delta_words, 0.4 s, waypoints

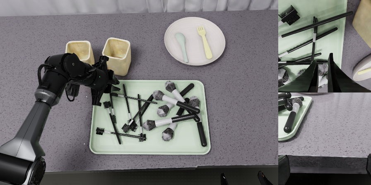R 279 822 167, -7 33 94, 100 3 6, 100. L -85 761 433, 49 85 21, 14 -32 94, 17. Camera 857, -1 88 47, 100 1 0

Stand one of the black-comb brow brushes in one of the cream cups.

R right 0 L right 19 down 70 away 1 tipaway 0 open 1
